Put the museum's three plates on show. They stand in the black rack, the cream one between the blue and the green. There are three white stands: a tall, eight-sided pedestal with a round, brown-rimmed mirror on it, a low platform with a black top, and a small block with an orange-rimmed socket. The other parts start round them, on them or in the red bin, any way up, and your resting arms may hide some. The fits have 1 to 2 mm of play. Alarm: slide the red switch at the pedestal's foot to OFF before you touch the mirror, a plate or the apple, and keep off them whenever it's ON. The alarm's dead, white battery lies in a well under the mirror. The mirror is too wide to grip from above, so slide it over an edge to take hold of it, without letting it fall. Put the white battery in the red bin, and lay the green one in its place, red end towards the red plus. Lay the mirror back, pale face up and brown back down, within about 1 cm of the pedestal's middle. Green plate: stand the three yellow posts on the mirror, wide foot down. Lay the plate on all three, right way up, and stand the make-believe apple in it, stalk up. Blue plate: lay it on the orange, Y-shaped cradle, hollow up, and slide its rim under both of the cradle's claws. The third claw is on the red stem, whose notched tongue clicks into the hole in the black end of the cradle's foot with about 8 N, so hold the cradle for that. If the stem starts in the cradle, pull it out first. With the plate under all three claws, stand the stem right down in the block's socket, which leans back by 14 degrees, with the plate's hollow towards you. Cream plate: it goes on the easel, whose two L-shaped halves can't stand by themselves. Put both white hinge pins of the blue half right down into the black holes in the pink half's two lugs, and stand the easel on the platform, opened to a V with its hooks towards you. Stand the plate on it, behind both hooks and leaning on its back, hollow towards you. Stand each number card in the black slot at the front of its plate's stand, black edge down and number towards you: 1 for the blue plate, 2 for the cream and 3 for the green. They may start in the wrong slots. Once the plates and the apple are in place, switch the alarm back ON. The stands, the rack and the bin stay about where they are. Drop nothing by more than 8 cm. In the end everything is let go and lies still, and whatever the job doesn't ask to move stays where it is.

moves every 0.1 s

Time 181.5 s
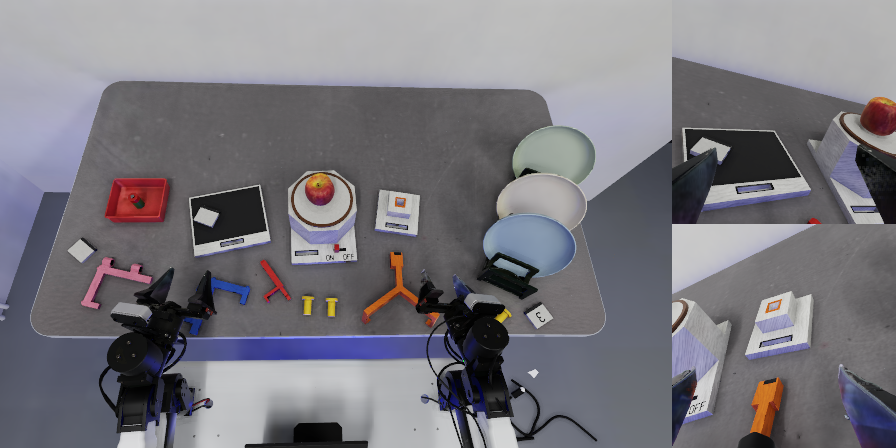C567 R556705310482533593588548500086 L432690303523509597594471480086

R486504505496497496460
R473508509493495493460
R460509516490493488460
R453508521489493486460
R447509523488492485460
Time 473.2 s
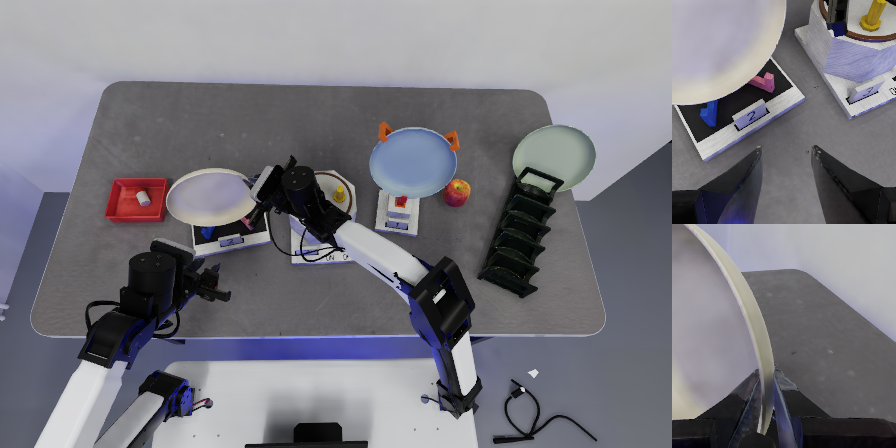C567 R452691355423532555553485583007 L443684306527570566593500462030

R501496506503503501494
R502497506503503501494
R503499505502503500494
R503500505502503500494
R502501504
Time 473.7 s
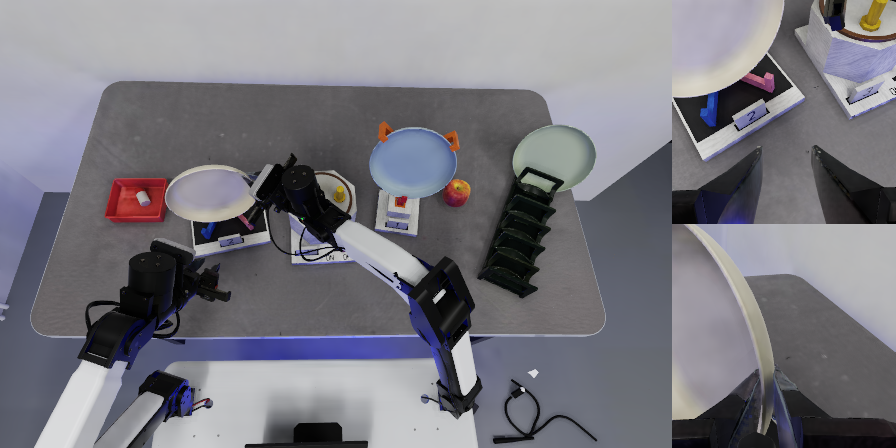C567 R453689357424530557555484582007 L443684306527570566593500462030

R501501502
R500502501
R500502500
hold
hold
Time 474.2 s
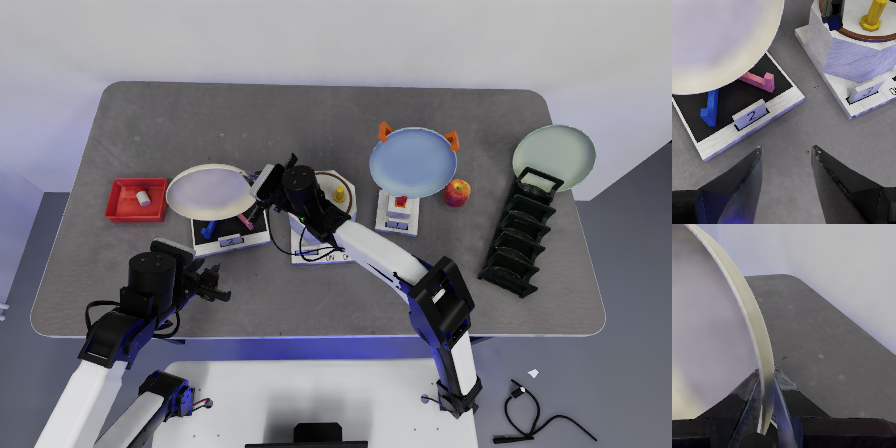C567 R453690357424530558556483581007 L443684306527570566593500462030

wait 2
R500507500499500500494
R499514500
R499518500498501499494
R499518500
R499513501497501500494
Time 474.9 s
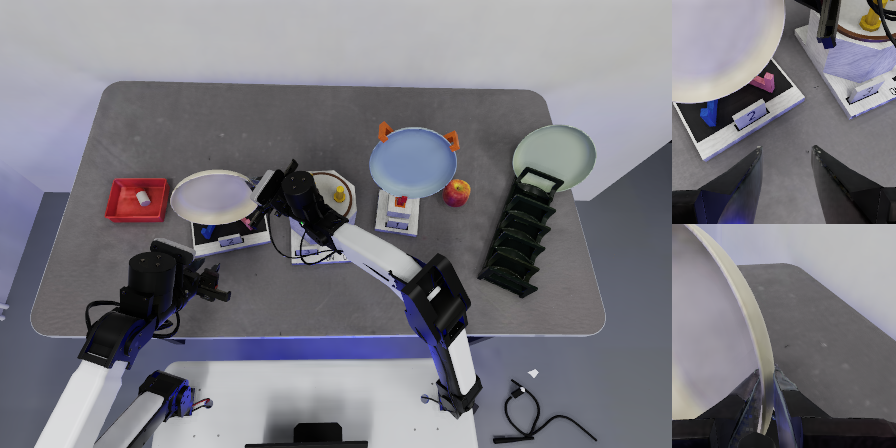C567 R453696357425532558556484581007 L443684306527570566593500462030

R498512502496500500494
R498512503496500500494
R499511504496500500494
R499506505495500500494
R499505505495500499494
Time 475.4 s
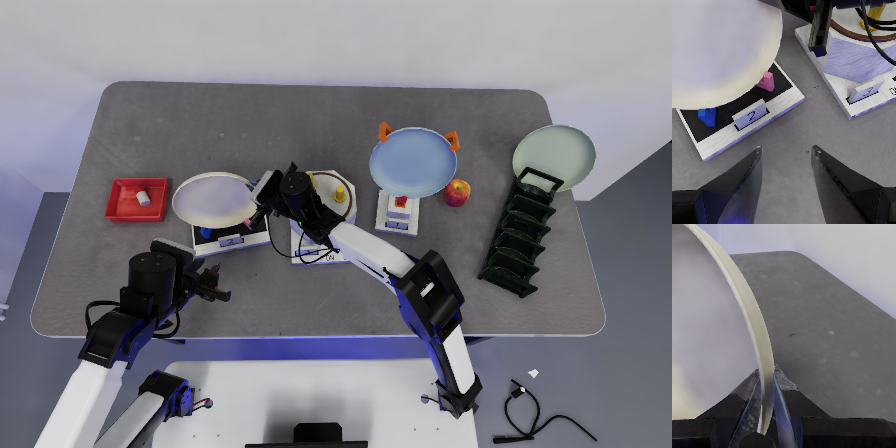C567 R452701358426536557556488582007 L443684306527570566593500462030

R500505503496500499494
R500504501
R500503500
R500503500
R500503500
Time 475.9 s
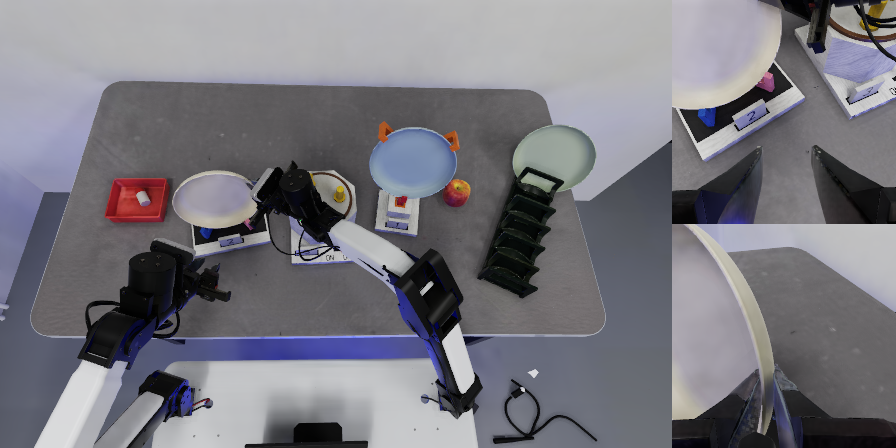C567 R452701359426537556556489582007 L443684306527570566593500462030

R500503500
R500502500
R500502500
R500502500
hold
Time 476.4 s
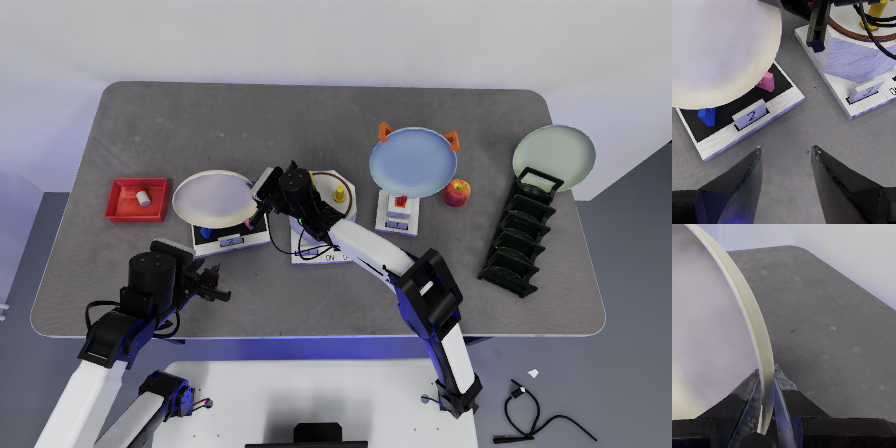C567 R452701359426538556557490582006 L443684306527570566593500462030

hold
hold
R500501500500500500524
R500501499500500500524
R500501499500500500518
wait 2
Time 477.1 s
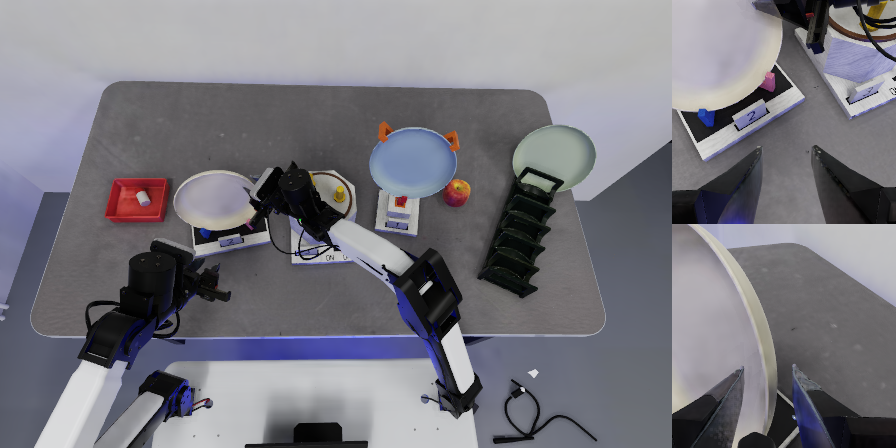C567 R452702359426538556557490582029 L443684306527570566593500462030

hold
hold
R500498500
hold
R511494492
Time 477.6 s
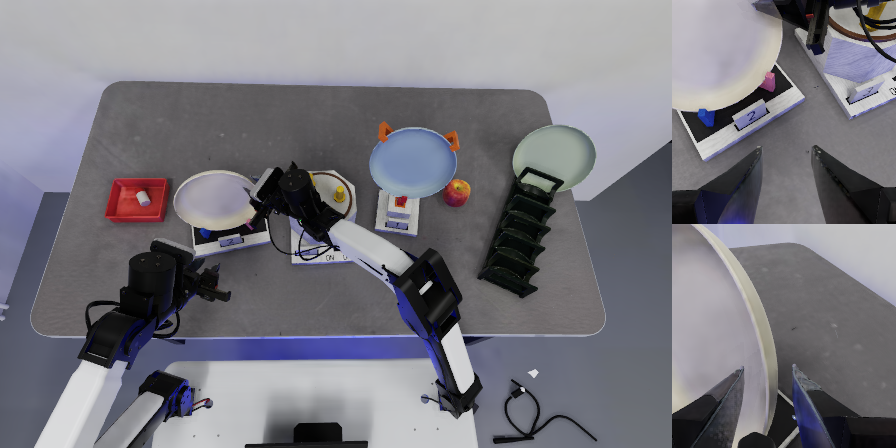C567 R453703358426539555556490582029 L443684306527570566593500462030

R522489483
R538483482500501502500
R550481485500502503500
R562485492499504505500
R566487496498505506500
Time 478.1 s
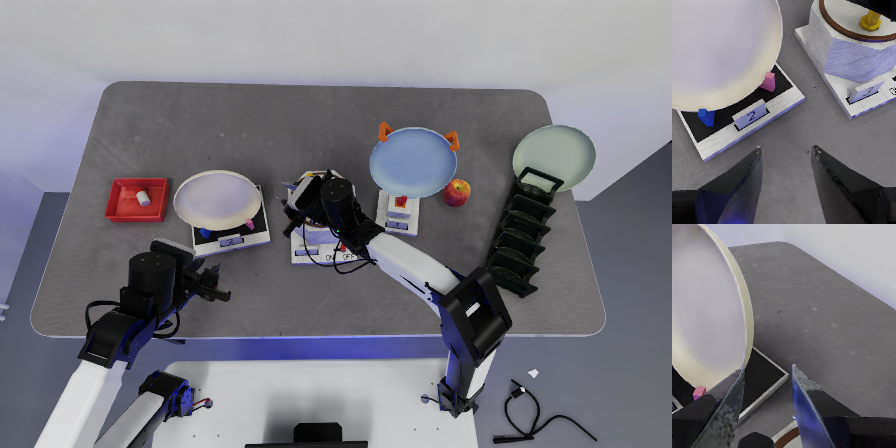C567 R475696352427537558560493580029 L443684306527570566593500462030

R568488497498506507500
R568487497498506508500
R568487496498505508500
R568487496497505507500
R568487495497505507500
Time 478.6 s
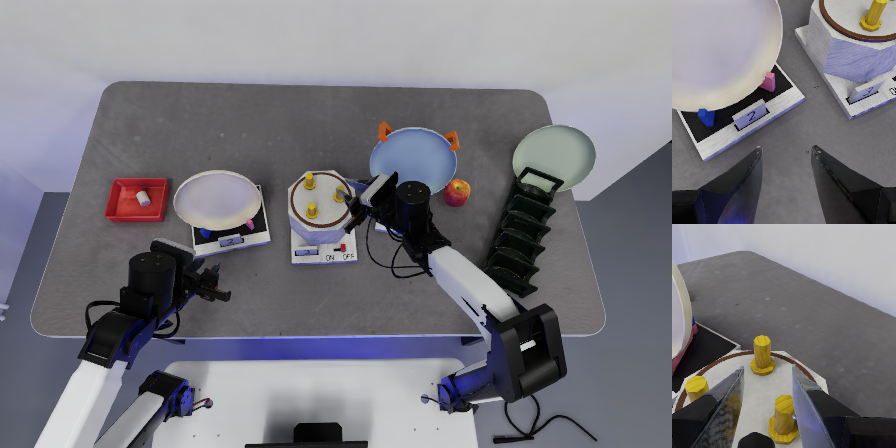C567 R508690352430531565569503573029 L443683306527570566593500462030

R567489494497505507500
R567491494496505507500
R567491495496505507500
R567491495496506507500
R567492495496507507500
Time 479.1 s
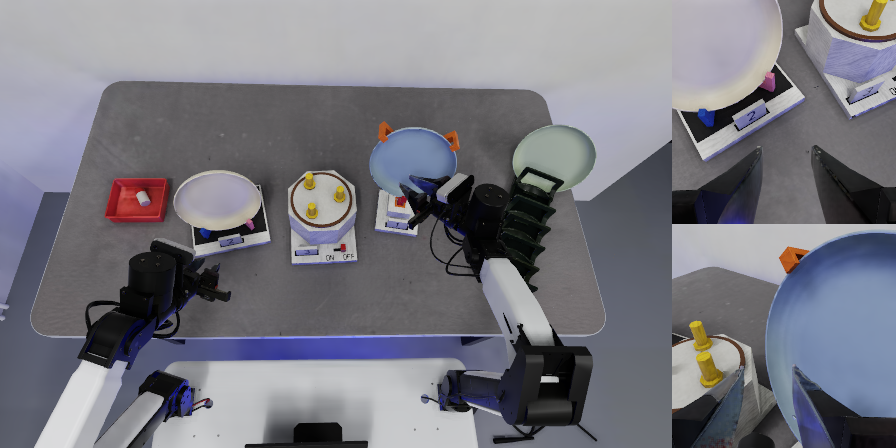C567 R541685353436527572576513563029 L443683306527570566593500462030

R567492495495507508500
R568492496495508508500
R567491498496509508500
R567492499496510508500
R568495500496510508500
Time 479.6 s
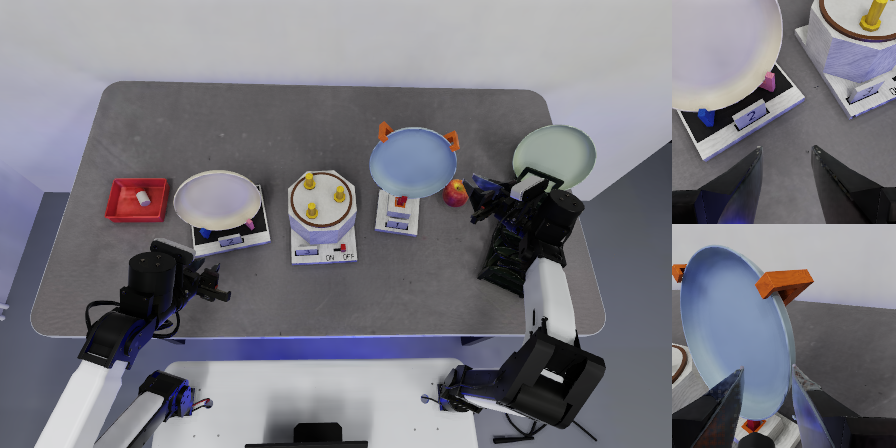C567 R574681354446525581584527548029 L443683306527570566593500462030

R569498500496510507500
R568505502496509507500
R567510503497509507500
R565517505499509507500
R565520507500509507500
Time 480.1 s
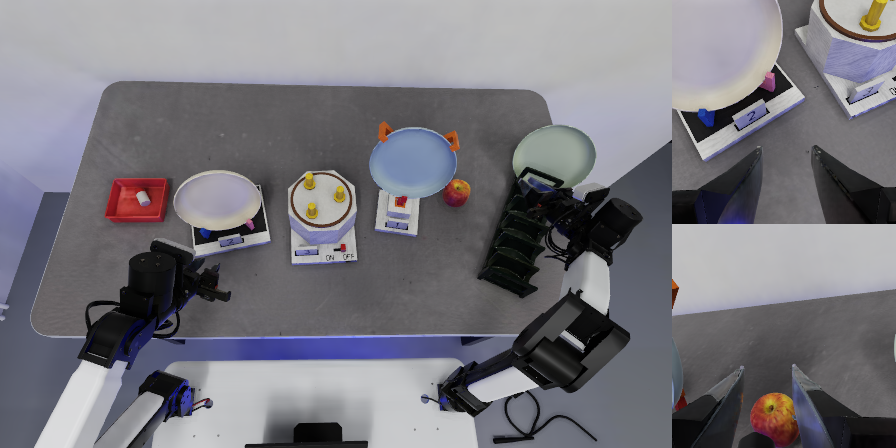C567 R606687357458524588587538531029 L443683306527570566593500462030

R562524509502507506500
R561528510502507505500
R559531510502507505500
R559531510503507505500
R560532510503507504500
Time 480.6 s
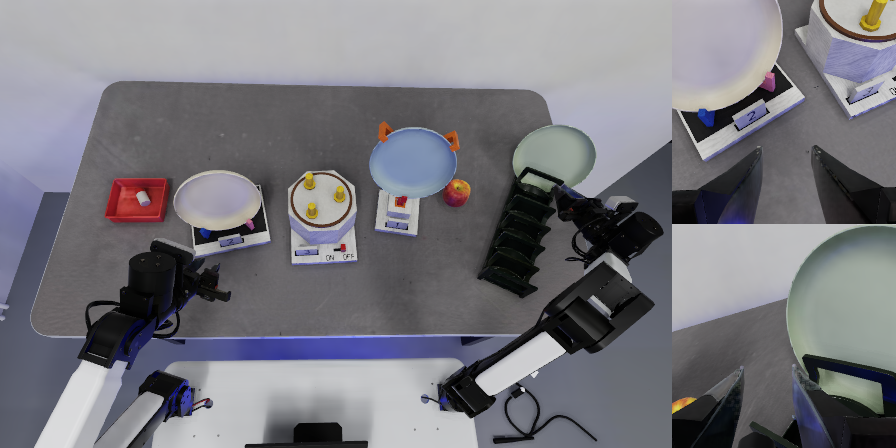C567 R635702364468519593587546520029 L443683306527570566593500462030

R560532510503507504500
R559533510502507505500
R559533510502507506500
R549528508501506505500
R539523506501505504500
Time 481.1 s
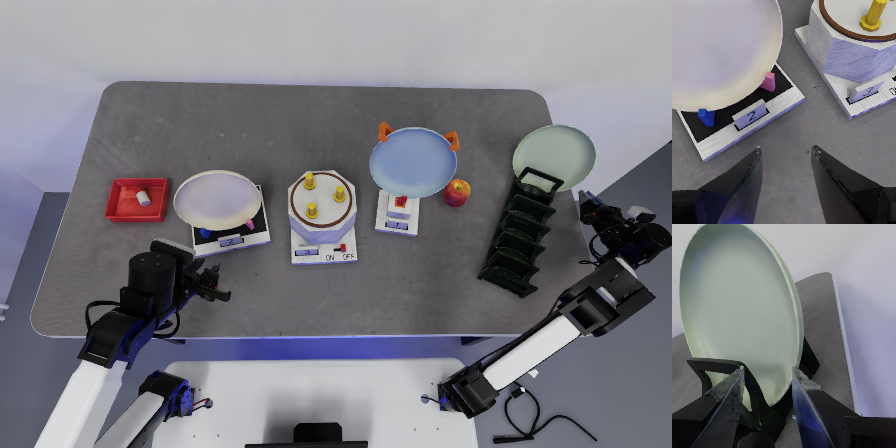C567 R660718370477515596585551513029 L443683306527570566593500462030

R522511504501503502500
R509504501
R503500500
R502500500
hold
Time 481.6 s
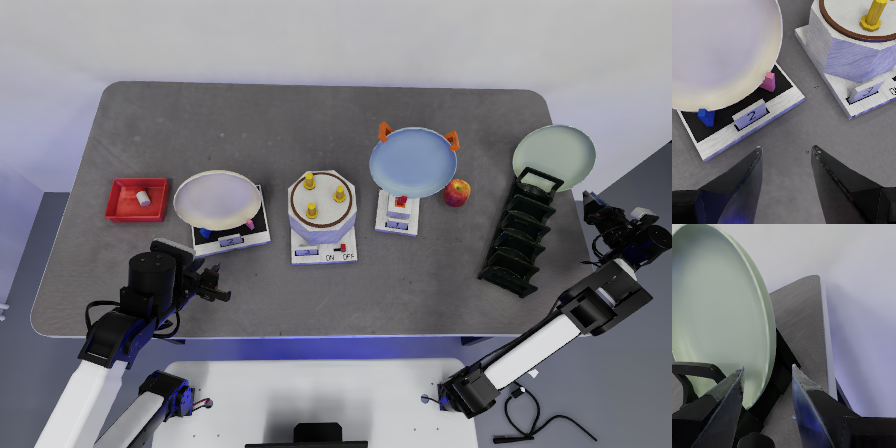C567 R663719371478514597584552512029 L443683306527570566593500462030

hold
hold
hold
hold
hold
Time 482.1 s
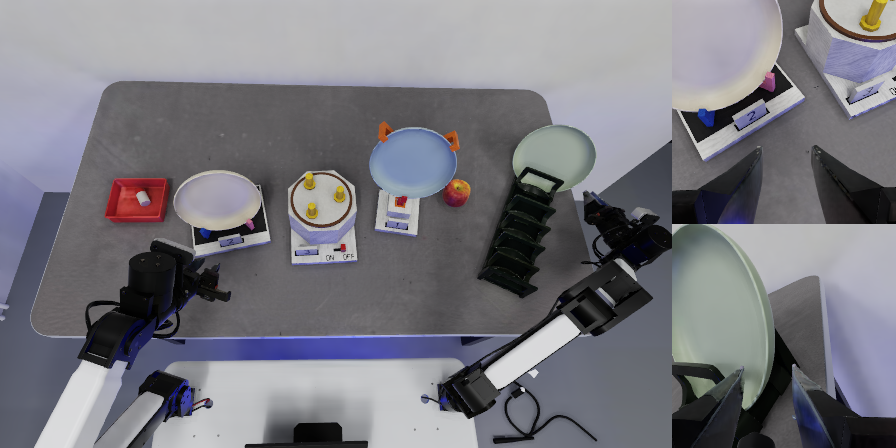C567 R664720371478514597585552512029 L443683306527570566593500462030

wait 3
R498502510497500502500
R495504520494500503500
R492506526494500503500
R489508528495499502500
R492508524497499501500
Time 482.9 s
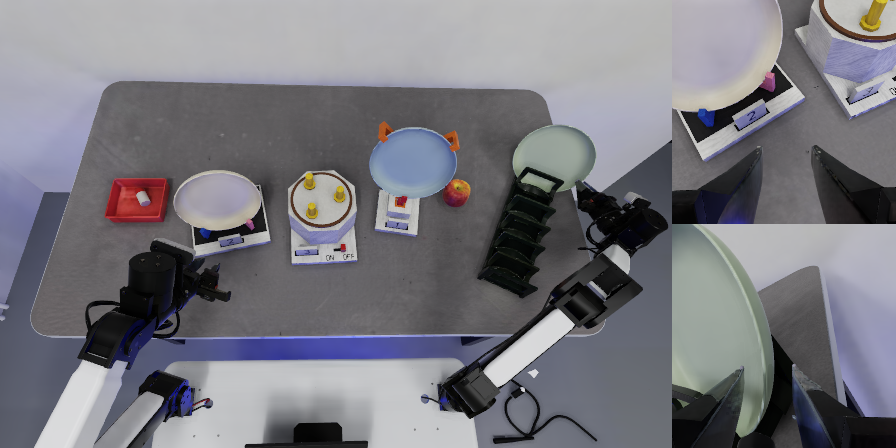C567 R661721380477519595583556508029 L443683306527570566593500462030

R495506521
R498503512
R498501505
hold
hold
hold
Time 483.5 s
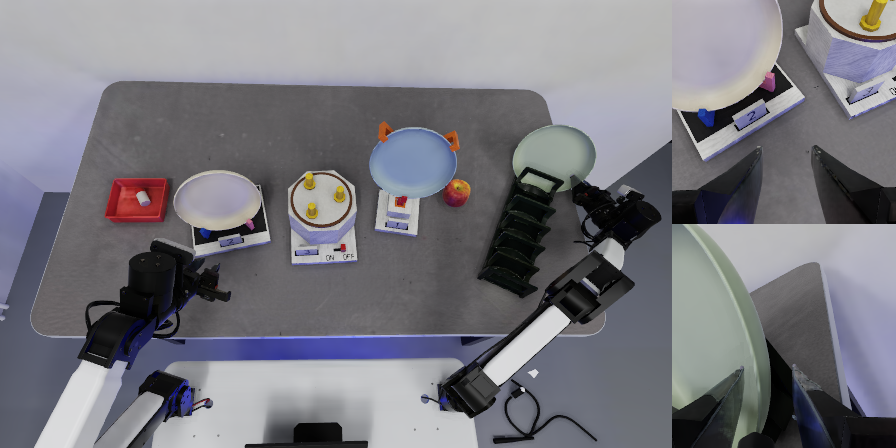C567 R660722384477520595583556508029 L443683306527570566593500462030

R500499500500500500471
R500499500500500500471
R500500500500500500483
R502501500500502500492
R502501500500502500492
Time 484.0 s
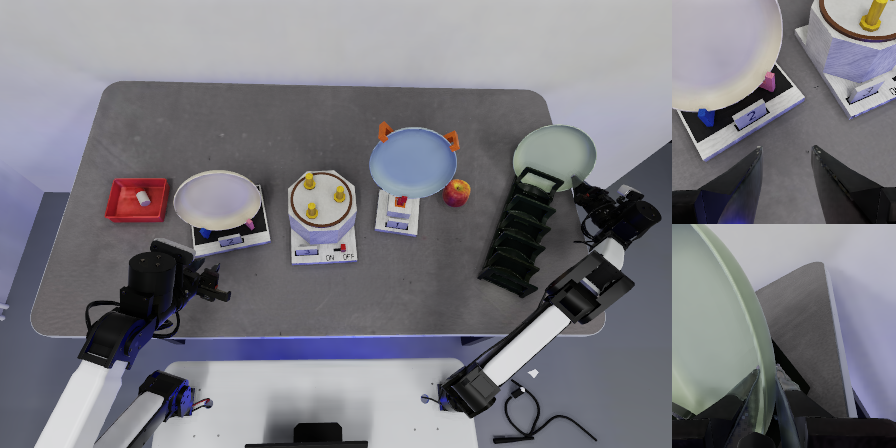C567 R660722384476520595582556509009 L443683306527570566593500462030

R502501500500502500492
R504490504502501498492
R505479507505501497492
R506468510507501496492
R505464511508500496492
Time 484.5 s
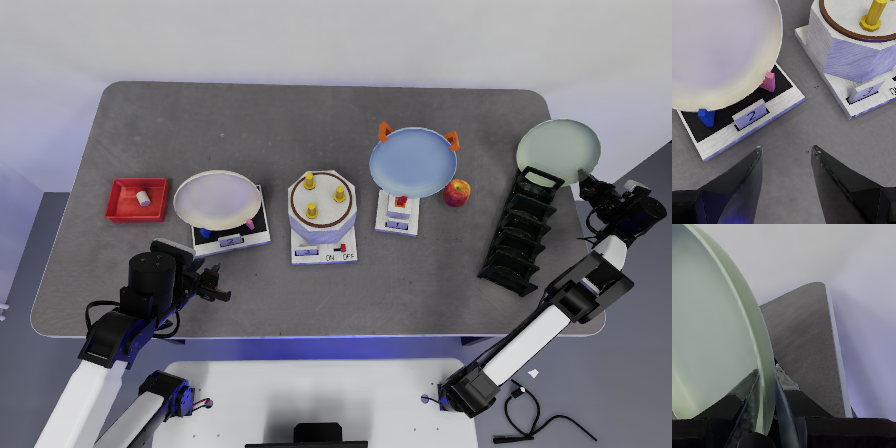C567 R661715387478516596584553511008 L443683306527570566593500462030

R504463511509500496492
R504464510509500496492
R503467509508499496493
R499470509507497497493
R495483505504496499493
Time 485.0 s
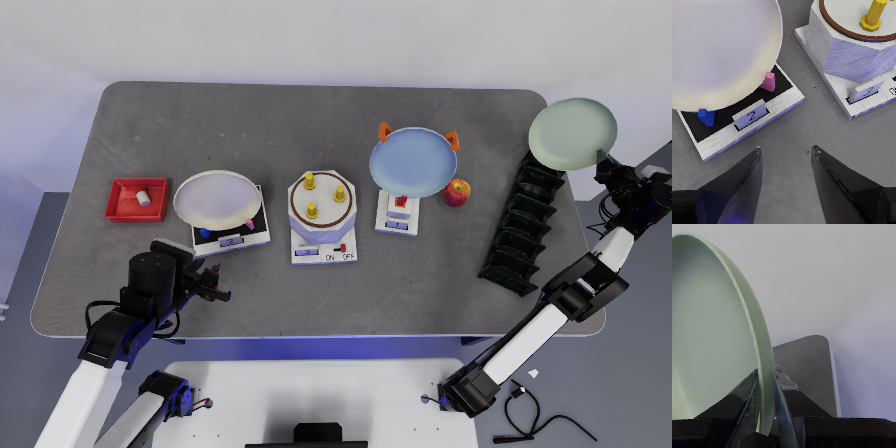C567 R665701392481505598588546514008 L443683306527570566593500462030

R494494502501496500493
R494499501500497500493
R494499500500497500493
R494498500501497500493
R494498500501496500493
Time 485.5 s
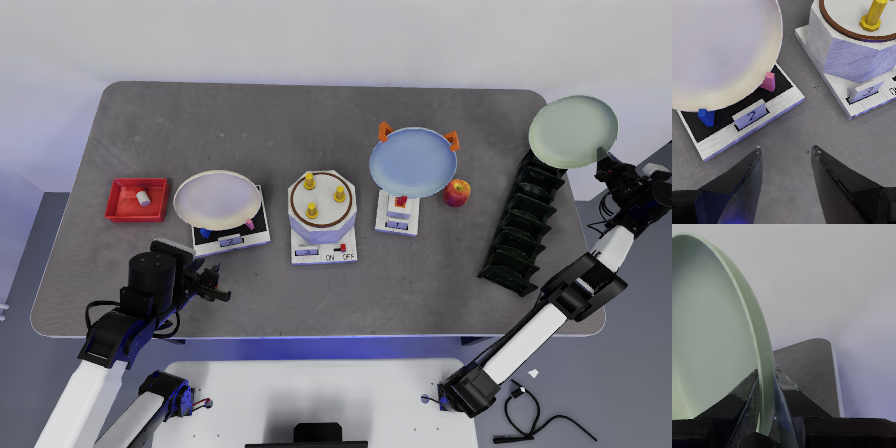C567 R665700392481504598587546515008 L443683306527570566593500462030

R494498500500497500493
R496500500
hold
hold
hold
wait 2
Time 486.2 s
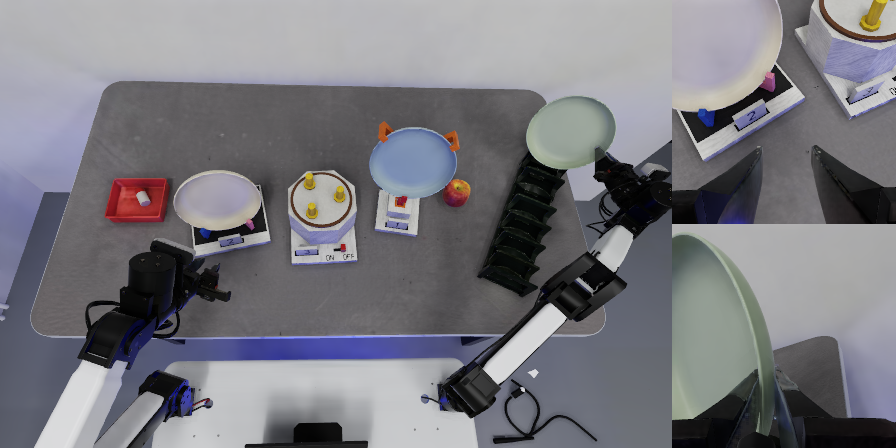C567 R664700392479505598587547517008 L443683306527570566593500462030

hold
hold
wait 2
R488488497499499502493
R475477494497498505493
R463461493496496506493
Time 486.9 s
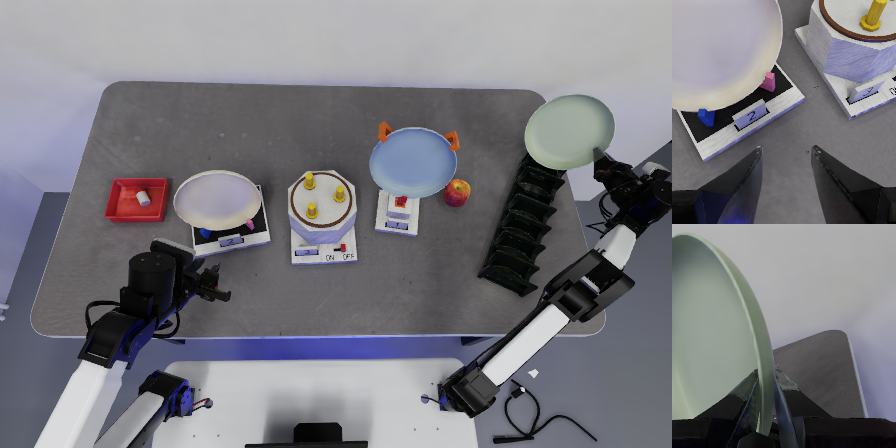C567 R659695390478507597584552516008 L443683306527570566593500462030

R456455493495495506493
R454458492494495508493
R455462491493496509493
R456463491493496510493
R456462491492496510493
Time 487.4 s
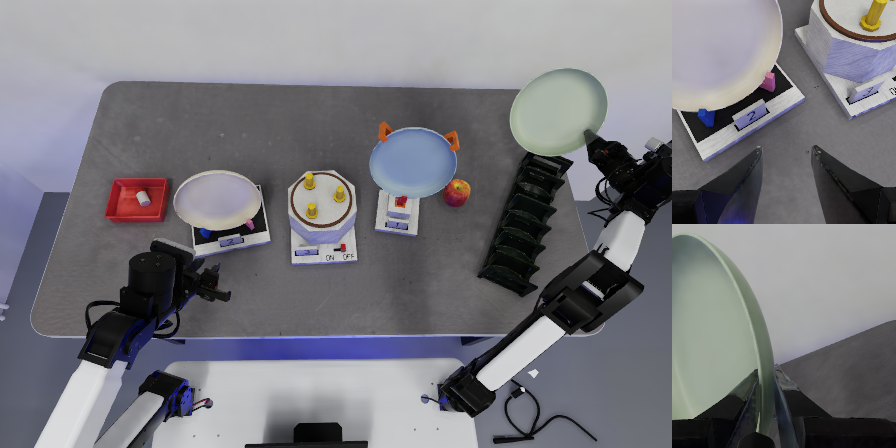C567 R637673385469513594576563516008 L443683306527570566593500462030

R455463489492496509493
R454466488491496509493
R451470486491496509493
R450475484490496508493
R448480481490496507493
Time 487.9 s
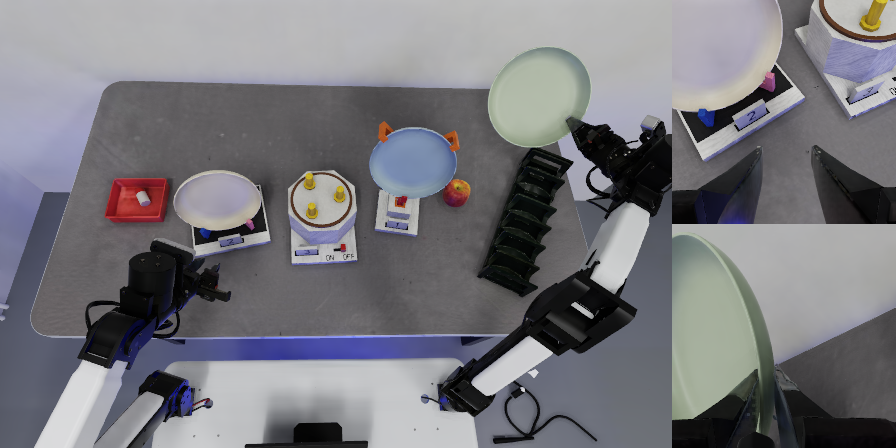C567 R614655376461521589567573512008 L443683306527570566593500462030

R447484479489496505493
R446490477489496504493
R445494476489496503493
R445499474489495502493
R445502473489495501493
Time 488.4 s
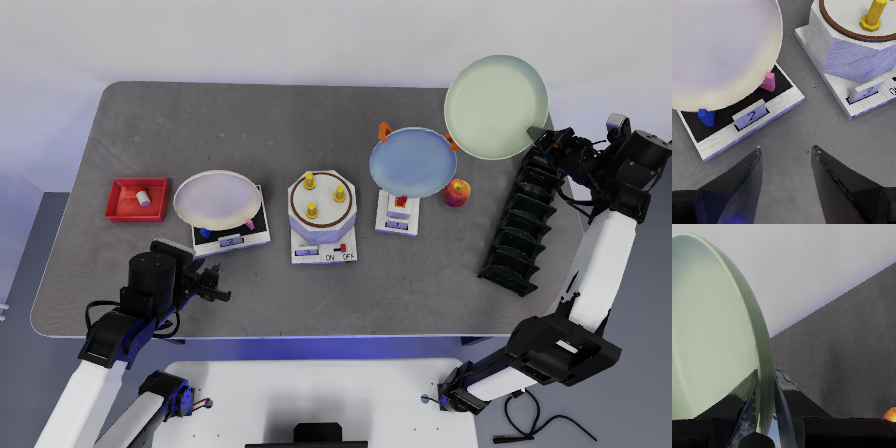C567 R588650363453534581562578504008 L443683306527570566593500462030

R446504472489495500493
R446504472489495499493
R446504471490495500493
R446504471490495500493
R446507475489496500493
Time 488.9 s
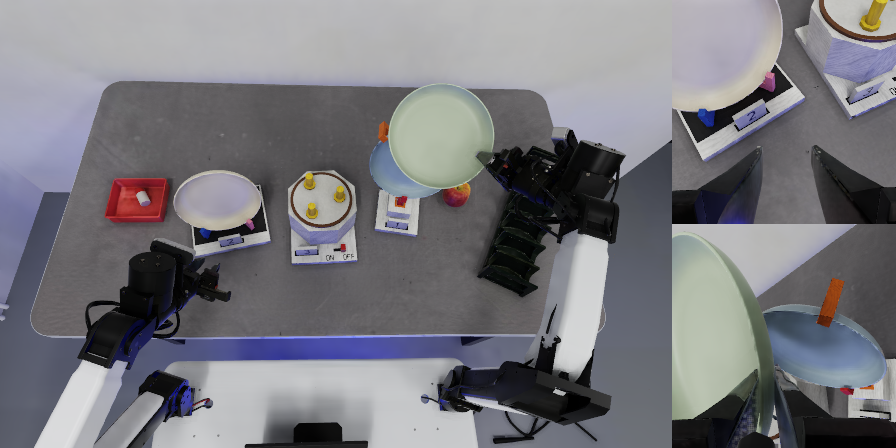C567 R561651348446547570563577497007 L443683306527570566593500462030

R445511478488495500493
R445518485488495500493
R446522490488495500493
R449528499488495500493
R452532505488495500493
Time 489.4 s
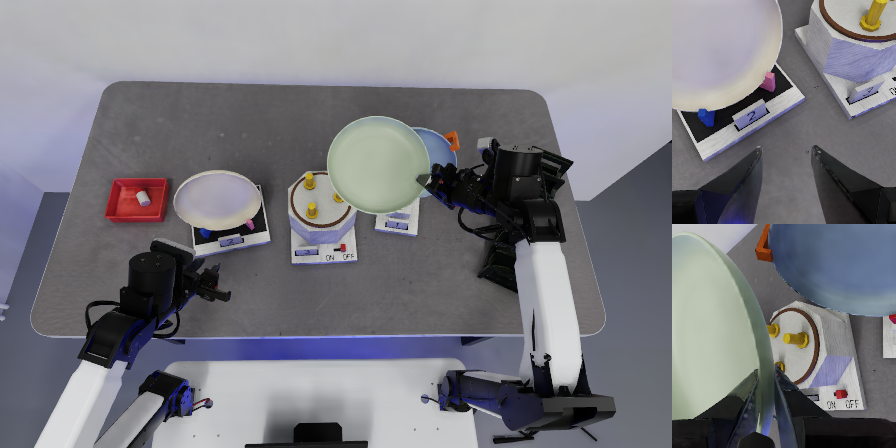C567 R535661341440560552565575488007 L443683306527570566593500462030

R457538513489495499493
R460540518491495499493
R463541523492494500493
R465541525492494500493
R470534523494495500493
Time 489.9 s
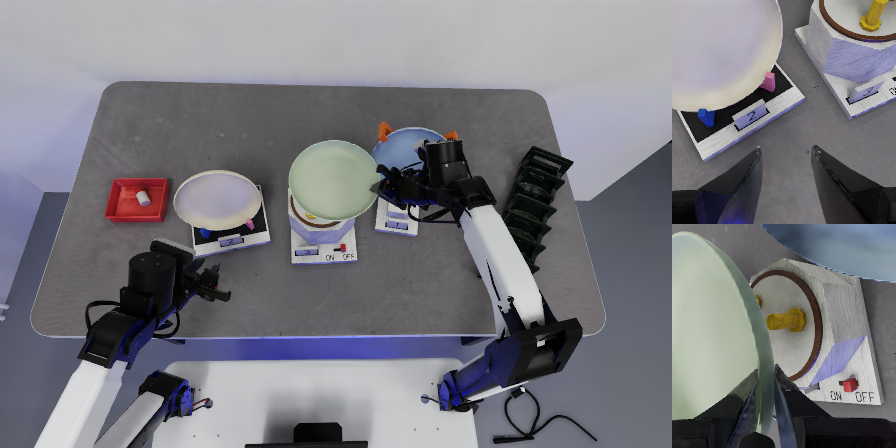C567 R517682347437570534569570481007 L443683306527570566593500462030

R474525520496496500493
R485510513
R494501507
R499495504
R499495504
